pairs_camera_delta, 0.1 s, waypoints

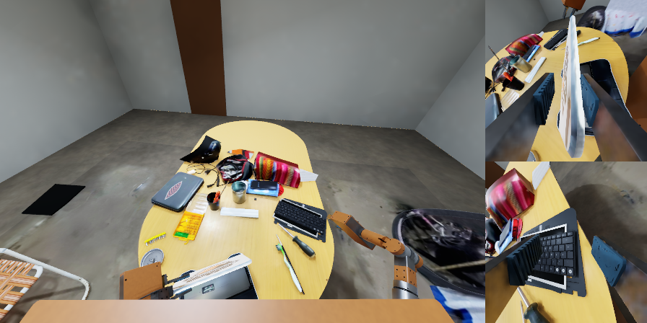R 455 297 812, -11 9 99, 73 68 2, 58. L -174 371 499, 69 12 71, 32 83 -45, 27. Base. Camera 820, 1 -78 -63

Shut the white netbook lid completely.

R: position x=-1 y=+0 z=+0 rotation rx=+0.1 ry=-0.5 rz=+0.5 grip=+1 | L: position x=+1 y=+4 z=-1 rotation rx=-0.7 ry=+0.2 rz=-0.3 grip=-1 | base forward=+0 left=+0 turn_left=-0.1
